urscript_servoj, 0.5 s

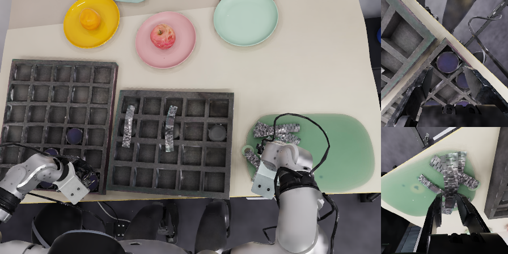R joints -113 -86 126 9 -23 -50 37, 240 -285 66, 4 -6 -100, 36 93 -5, 26. L joints -62 94 -69 -13 -2 -27 -70, 189 223 53, -14 -11 -98, -68 73 1, 58. Camera 147 -203 867, 22 16 -96, 2 -99 -16
servoj([-1.9703, -1.5061, 2.1938, 0.1534, -0.4015, -0.8716, 0.6490]) # right
rq_move(175) # right
servoj([-1.0752, 1.6469, -1.2086, -0.2227, -0.0414, -0.4673, -1.2283]) # left
rq_move(75) # left

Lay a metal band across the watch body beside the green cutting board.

servoj([-2.0447, -1.2442, 2.1507, 0.2899, -0.1516, -0.9461, 0.7973]) # right
rq_move(230) # right
